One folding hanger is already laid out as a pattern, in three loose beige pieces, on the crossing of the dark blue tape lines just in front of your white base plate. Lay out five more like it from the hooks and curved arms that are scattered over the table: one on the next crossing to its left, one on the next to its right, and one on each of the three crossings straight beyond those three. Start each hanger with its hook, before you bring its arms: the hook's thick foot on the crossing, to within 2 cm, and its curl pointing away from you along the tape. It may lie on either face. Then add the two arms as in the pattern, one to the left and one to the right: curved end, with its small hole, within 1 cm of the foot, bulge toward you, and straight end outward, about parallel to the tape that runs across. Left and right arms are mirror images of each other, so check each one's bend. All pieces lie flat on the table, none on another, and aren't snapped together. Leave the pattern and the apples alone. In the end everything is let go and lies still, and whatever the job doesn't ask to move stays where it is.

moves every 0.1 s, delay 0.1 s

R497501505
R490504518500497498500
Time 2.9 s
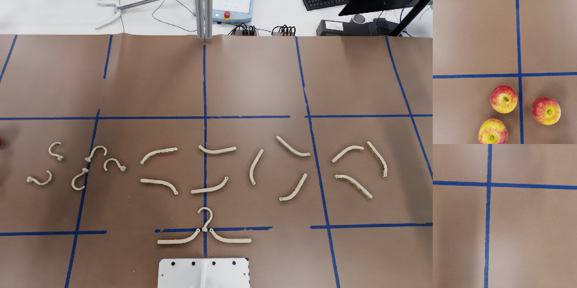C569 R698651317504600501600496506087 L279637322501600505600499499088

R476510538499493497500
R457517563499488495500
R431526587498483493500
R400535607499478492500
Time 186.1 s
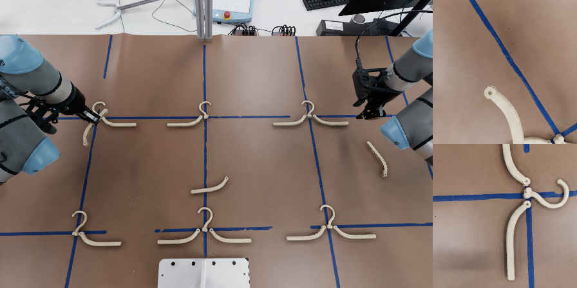C569 R616677347500600499501501600045 L401672332503600504413501549011

L477512507500468501490
L477513508500468501490
L477513508500468501490
L477513508500468500490
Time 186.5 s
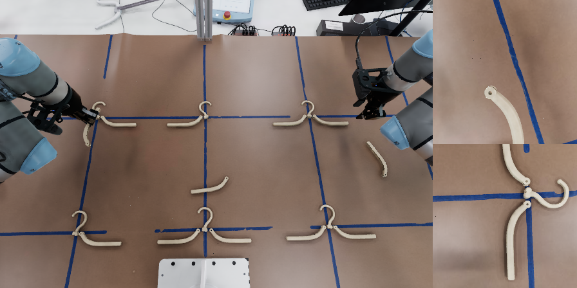C569 R616677347500600499501501600045 L396675333502600504403500525011

L477512507501468500490
L477512507501468500490
L477512507500468500490
L477512507500469500490
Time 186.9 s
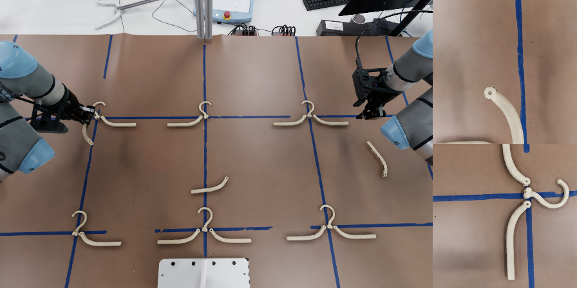C569 R616677347500600499501501600045 L391679334500600505400500499011

L477512507500469500490
L477512507500469500490
L477512507500468500490
L477512507500468500490
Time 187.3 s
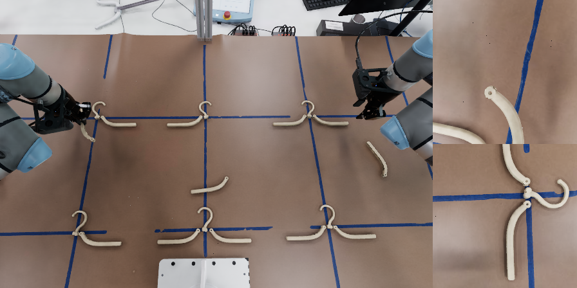C569 R616677347500600499501501600045 L387681336499600505403500477011

L477512507500468500490
L477513507500468500490
L477512506500468500490
L482509505500476500490
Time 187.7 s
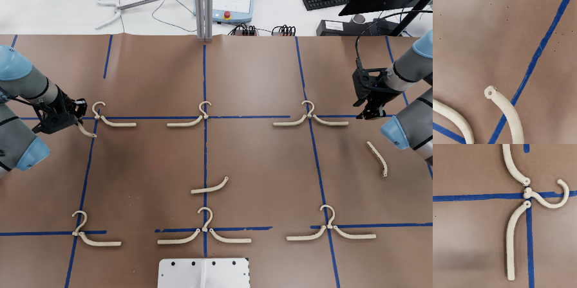C569 R616677347500600499501501600045 L381685337498600504414500449011

L482509505500476500490
L483508504500477501490
L486507504500480501490
L486507504500478500490
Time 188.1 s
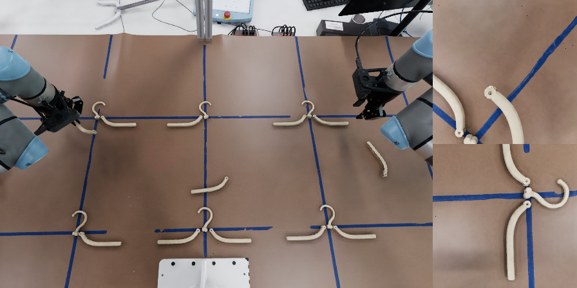C569 R616677347500600499501501600045 L377687338497600504426500433011

L486506504500477500490
L489505504500480500490
L489505504500479500490
L489505503500478500490
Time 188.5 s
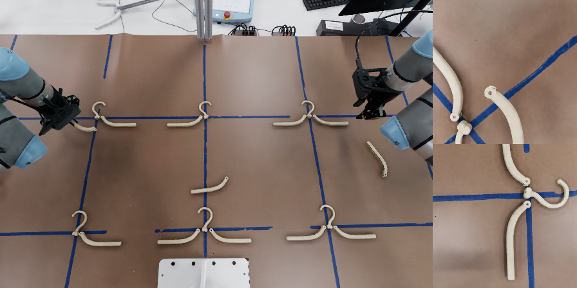C569 R616677347500600499501501600045 L375689339496600503438500422011

L491503503500481500490
L492503503500478500490
L492503503500477500490
L493502503500480500490
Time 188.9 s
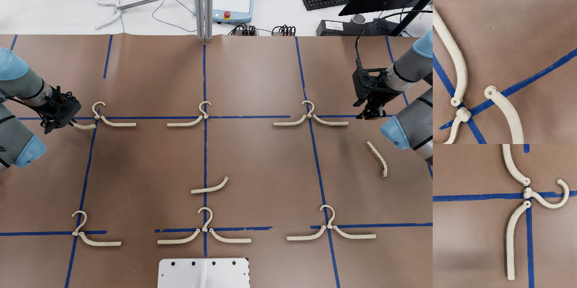C569 R616677347500600499501501600045 L372690339495600502454500411011

L493502503500478500490
L493502503500478500490
L494501503500481500490
L494501503500479500490
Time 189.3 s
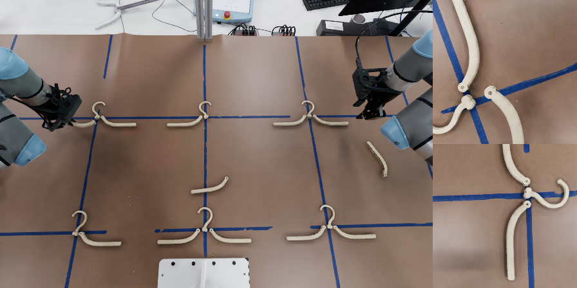C569 R616677347500600499501501600045 L371691340495600501470500405011

L494501502500477500490
L495501502500480500490
L495501502500478500490
L496501502500477500490
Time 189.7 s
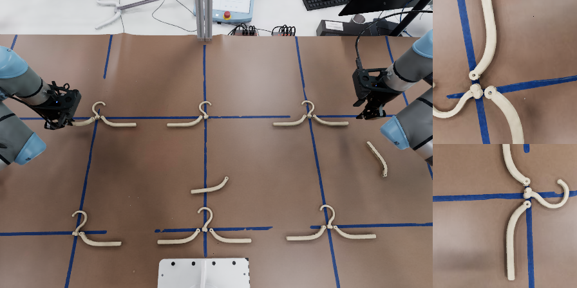C569 R616677347500600499501501600045 L370692340495600500487500401011

L496501502500480500490
L496501502500486500490
L496501502500491500490
L496500502500495500490
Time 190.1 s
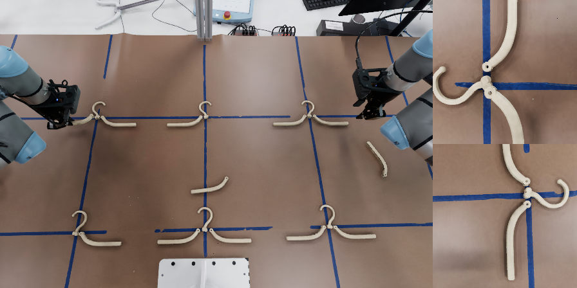C569 R616677347500600499501501600045 L369692340495600499503500400011

L496500502
L496500502
L496500502
L495501502
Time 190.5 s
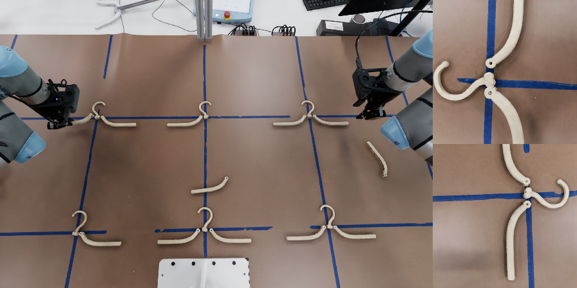C569 R616677347500600499501501600045 L369693341495600499506499400011

L495501502
L495501502
L495501502
L496500502
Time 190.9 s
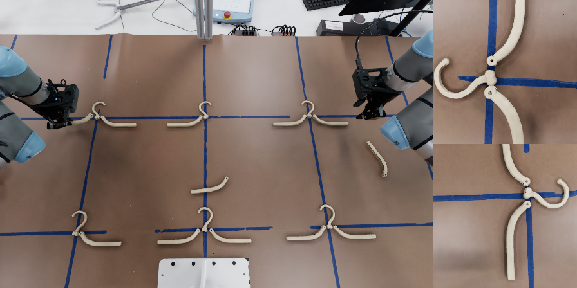C569 R616677347500600499501501600045 L368693341495600499506499400011

L497500501
L498499501
L498499501
L498499501
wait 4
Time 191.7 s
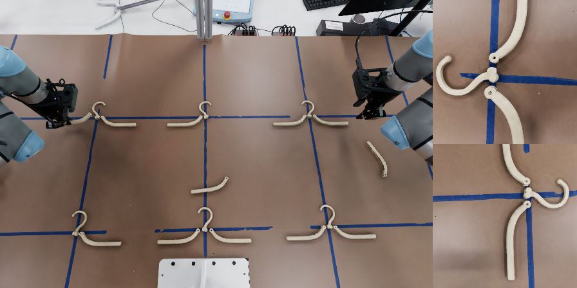C569 R616677347500600499501501600045 L367693341495600499506500400011

hold
L499503499
L498506498
L499509498
L499512498
L500514498
L501514499
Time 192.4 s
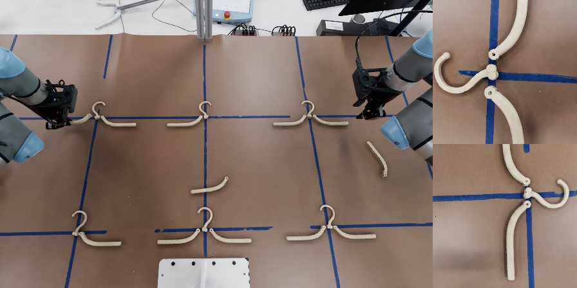C569 R616677347500600499501501600045 L366695341495600499507500400011

L501511499
L502507500
L503504500
L503502500
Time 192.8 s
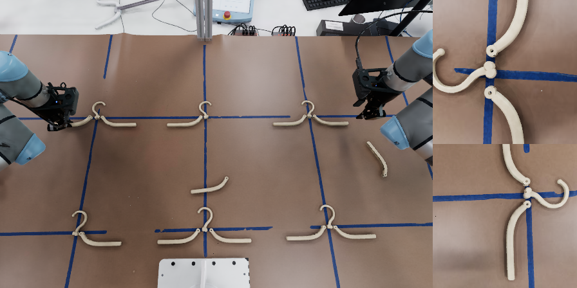C569 R616677347500600499501501600045 L366698341495600499507500400011

L503502500500500500514
L503502500500500500514
L503496500500500500514
L503490500501500500514
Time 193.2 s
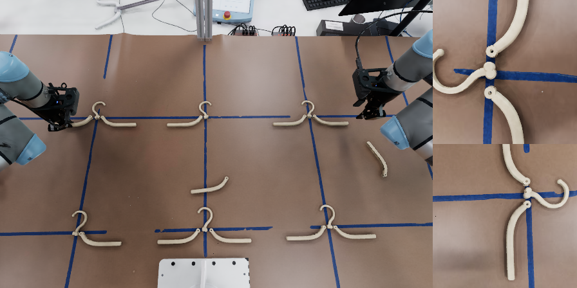C569 R616677347500600499501501600045 L366698341495600499507500400012

L502483500500500500513
L501478500
L498476500
R512487484500498499487 L517468491500500499500
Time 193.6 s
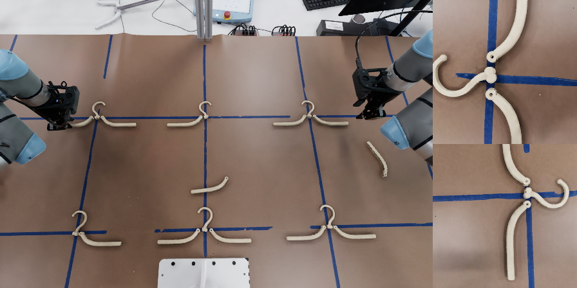C569 R616677347500600499501501600045 L367695341495600499507500400025

R524474468500497497487 L536460481500500498500
R536462453500494496487 L554454472501500496500
R543454443500492495490 L566450466501500495500
R535462454500493496500 L554461471500500496508
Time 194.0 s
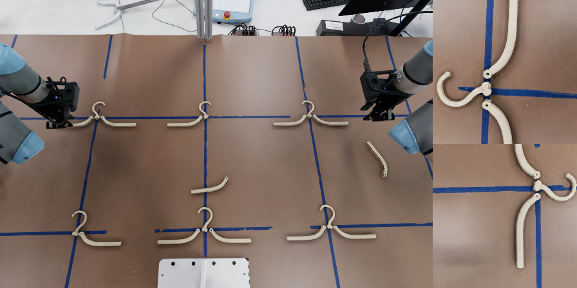C569 R621673341502600500499500600033 L374686338496600500507500400025

R525475466500493497500 L543473477500500497508
R516488479500493498500 L532485482500499498508
R509498487500492499500 L526494485500499499508
R506503492500492500500 L524498487
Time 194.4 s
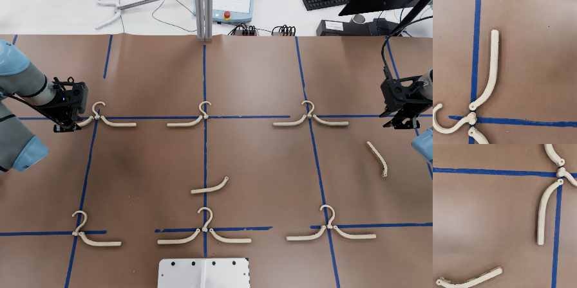C569 R628666332504600500493500600032 L385679333499600500507500400029

R504506494500491500500 L524500488
R503507494500491500500 L523501489
R503508495500491500500 L523502489
R503509495500491499500 L522502489
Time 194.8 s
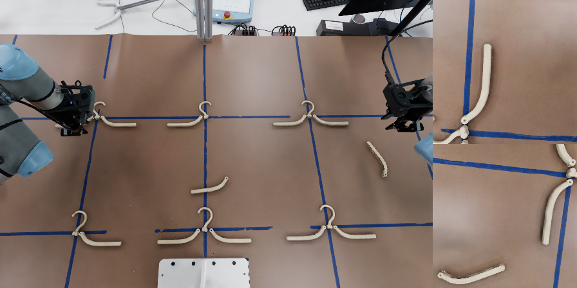C569 R629666331505600500486500599032 L391679329499600500507500400033

R503509495500490499500 L522502489
R504510495500490499500 L522502489
R504509495500489500500 L523502489
R504509495500489500500 L523502489500499500500
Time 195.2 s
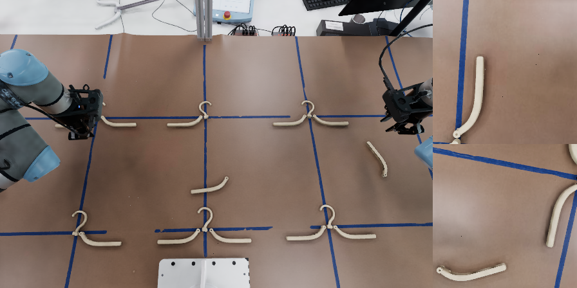C569 R630668330505600501478500598032 L397680327499600500507500400033

R503509495500489500500 L523502489
R503510495500489500500 L522502489
R503510495500489500500 L522502489
R503510495500488500500 L522502489
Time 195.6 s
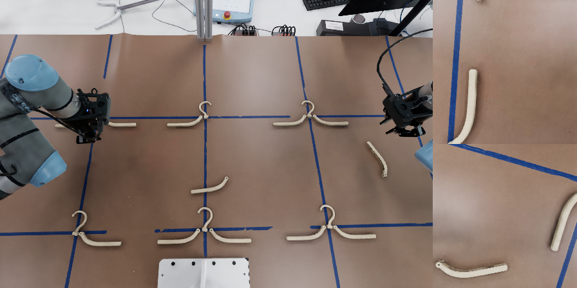C569 R631670329505600502469500595032 L402681324499600500508500400033

R503510495500488500500 L522502489
R503509495500488500500 L523502489
R504509495500488500500 L523502489500499499500
R504509495499489500500 L522502489
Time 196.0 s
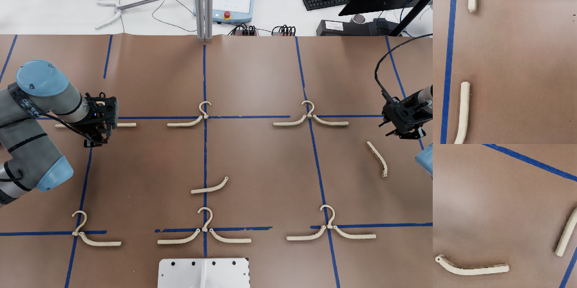C569 R631672328504600502461500592032 L407681322499600500508500400033

R504509495499489500500 L522502489
R503510495499489500500 L522502489
R503510495500488500500 L523502489
R503510495500488500500 L522502489
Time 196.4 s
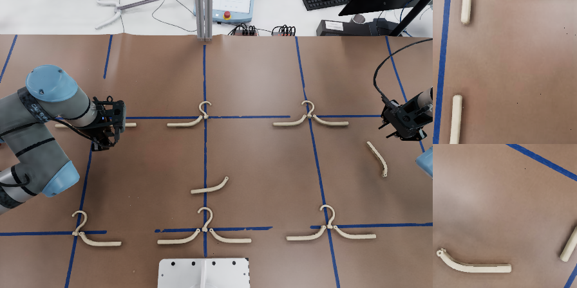C569 R632674327504600502452500588032 L413682320500600500509500400033

R503509495500488500500 L522502489
R503509495500488499500 L522502489500499500500
R503509495500489499500 L523502489
R504509495500489499500 L523502489
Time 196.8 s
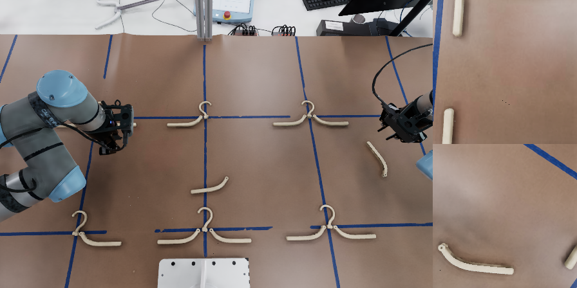C569 R633676326504600503444500583032 L418683317500600500509500400033

R504510495500489500500 L523502489
R504510495500488500500 L522502489
R504510494500488500500 L522502489
R503509494499488500500 L522502489
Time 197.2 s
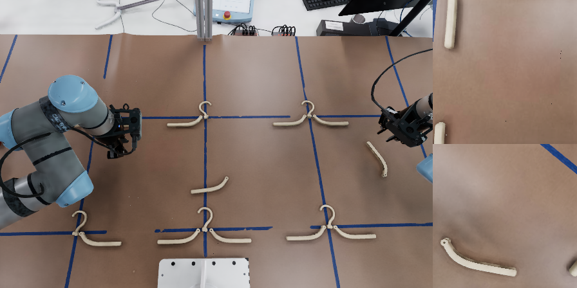C569 R634678325504600504436500577032 L424684315500600500510500401033

R503509495499488500500 L522502489
R503509495499489500500 L522502489500499500500
R503509495500489500500 L522502489
R503510495500489500500 L522502489
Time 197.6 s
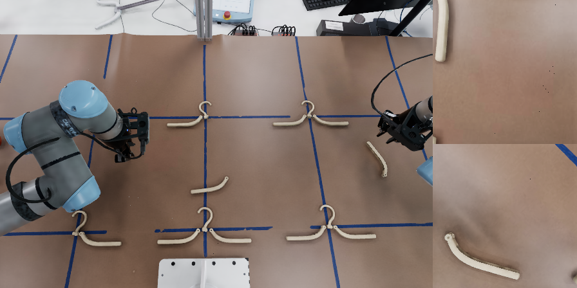C569 R635680324504600504429500570032 L429685312500600500510500401033

R503510494500488500500 L522502489
R504510495500488500500 L522502489
R504510495500488500500 L522503489
R504509495500488500500 L522503489
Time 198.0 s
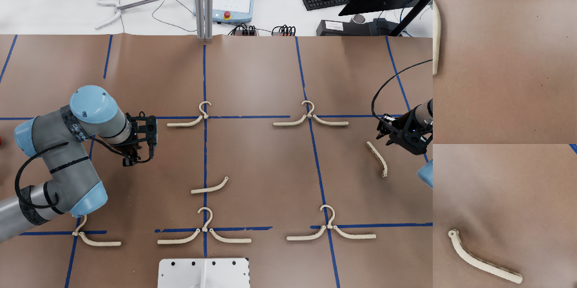C569 R635681323503600504423500564032 L434685310500600500511500401033

R504509495500489500500 L522503489500499500500
R503509495500489500500 L522503489
R503509495500489500500 L521503489
R503509495499489499500 L521503489
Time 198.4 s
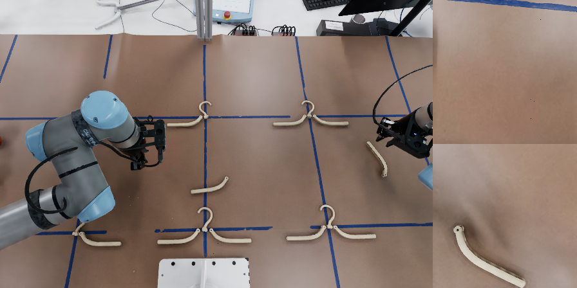C569 R636684322502600505417499555032 L440686307500600500511500401033

R503509495499488499500 L521503489
R503509495499488499500 L521503489
R503508495500488500500 L522503489500499501500
R503508495500488500500 L521503489
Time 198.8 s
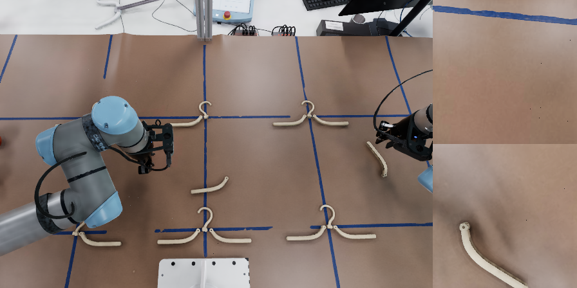C569 R637685321503600504412500548032 L445687305500600500512500401033

R503508495500489500500 L521503489
R503508495500489500500 L521503489
R503508496500489500500 L522503489
R503507496500488500500 L522503489
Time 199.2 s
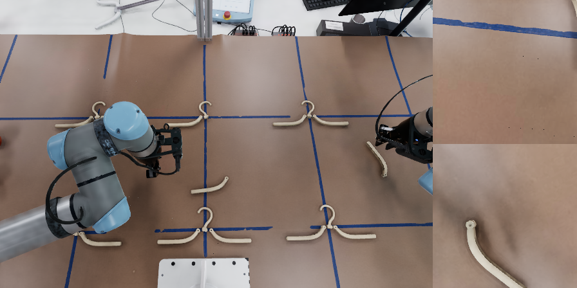C569 R637687320502600505408500539032 L451687302500600500512500401033

R503507496500488500500 L522503489
R503506496500488500500 L522503489500499500500
R503506496500488500500 L521503489
R503506496499489500500 L521503490
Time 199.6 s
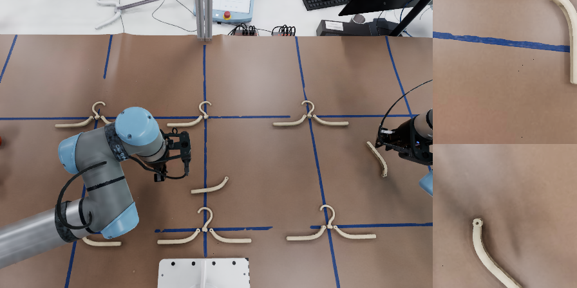C569 R638688320501600505404500529032 L456688300500600500513500401033

R502506497499489500500 L521503490
R502506497499489500500 L521503490
R502506497500488500500 L522503489
R501505497500488500500 L521503489
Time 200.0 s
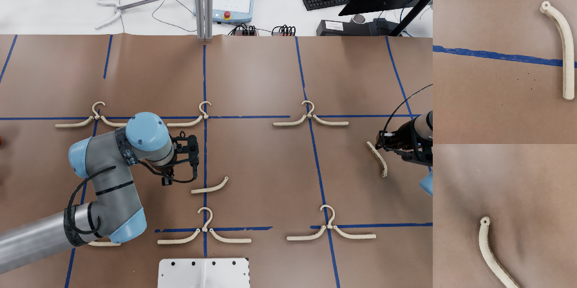C569 R639690319501600505402500520032 L461689297500600500513500401033

R501505497500488500500 L522503489500499500500
R502505497500488500500 L521503489
R502505497500489499500 L522503489
R502505497500489499500 L521503489
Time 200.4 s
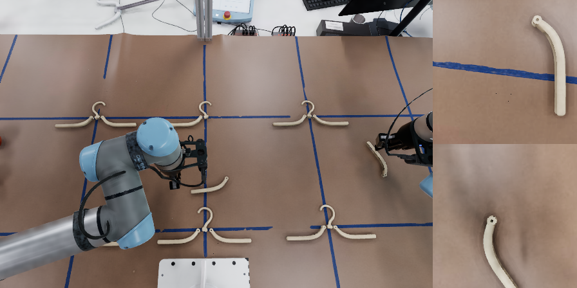C569 R639690319500600505401500511032 L467690295500600500514500401033

R502505497500489499500 L522503489
R502504497500488500500 L521503489
R502504497500488500500 L522503490500499500500
R501504497499488500500 L521503490
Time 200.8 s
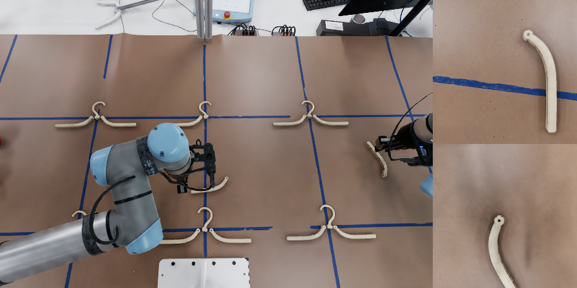C569 R639691318500600506400500503032 L471690292500600500514500401033

R501504497499488500500 L521503490
R501504497499489500500 L521503489
R501504498500489500500 L521503489
R501503498500489500500 L520503490
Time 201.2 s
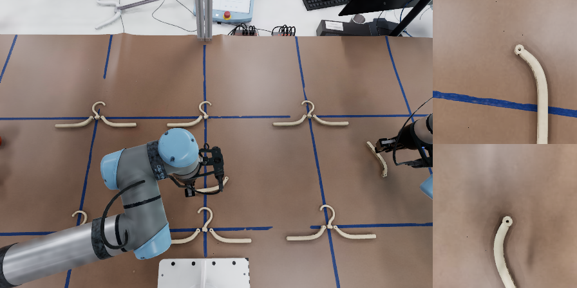C569 R640692318500600505400500492032 L477691290500600500515500401033

R500503498500491500500 L516503492
R501503498500491500500 L515502493
R501503498500491500500 L514502493500499500500
R501503498500490500500 L513502494
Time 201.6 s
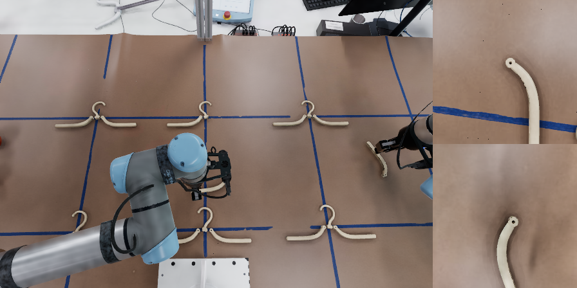C569 R640692318499600505401500484032 L482692288500600500515500401033

R501503498499490500500 L513502494
R501502498499492500500 L511501495
R501502498499491500500 L510502495
R501502498500491500500 L509502496
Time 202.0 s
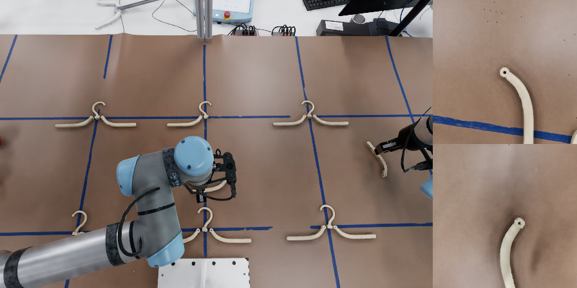C569 R640693317499600505403500476032 L485693286500600500516500401033

R500502499500490500500 L508503496
R500502499500490500500 L508503496500499500500
R501502499500492500500 L506502497
R501502498500491500500 L506502497
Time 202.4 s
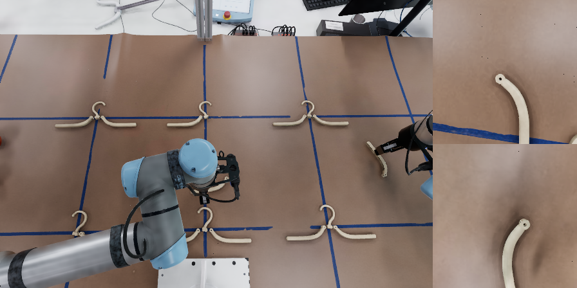C569 R640693317498600505405500468032 L487693285500600500516500401033

R501503498500491500500 L505502498
R501503498500490500500 L505502498
R501503497500490500500 L504503498
R501503497499492500500 L504502499
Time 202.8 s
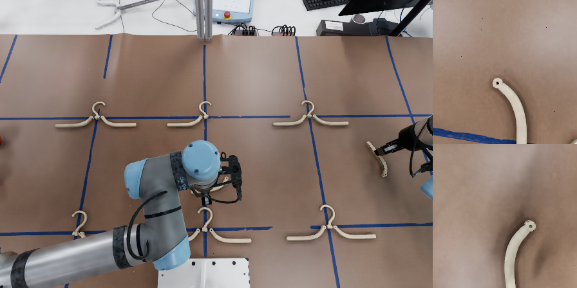C569 R640693317498600505408500461032 L488694284500600500516500401033

R501503497499494500500 L503502499
R501503497499496500500 L503502499
R501503498 L503502499
R501503498 L503502499
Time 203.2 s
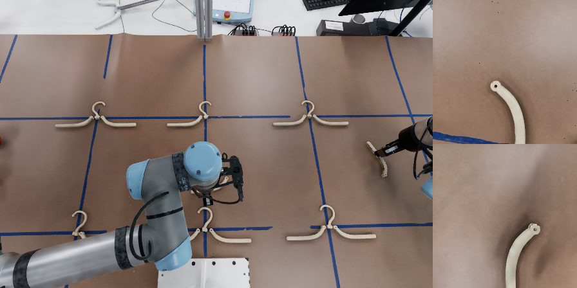C569 R640694317498600505410500456032 L489694284500600500517500401033

R501503498 L503502499
R501503498 L503502499
R501503498 L503502499
R501503498 L503502498
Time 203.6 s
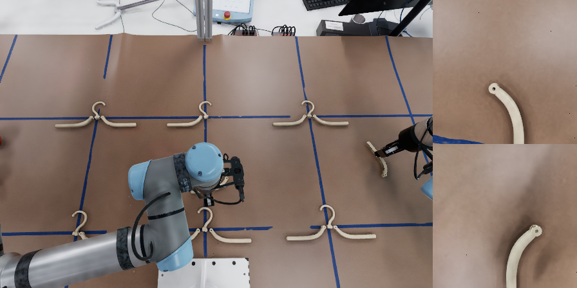C569 R640694317498600505410500456032 L490695284500600500517500401033

R501503498 L503502498
R501503498 L503502498
R501503498 L503502499
R501503498 L502501500
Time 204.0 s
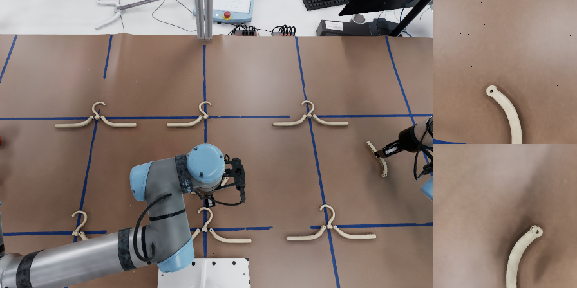C569 R640695316497600504410500455032 L491696283500600500517500401033

R501502498
R500502499
hold
hold
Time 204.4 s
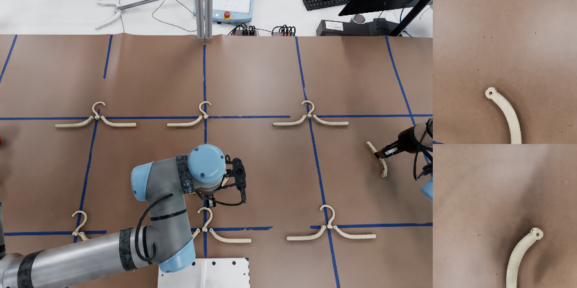C569 R641695316498600504410500455032 L491696283500600500517500401033

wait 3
R501503501 L499504500500499500500
R502507501 L498508500
R502509501 L498511500
R502511501 L498513499
R501509500 L498511499
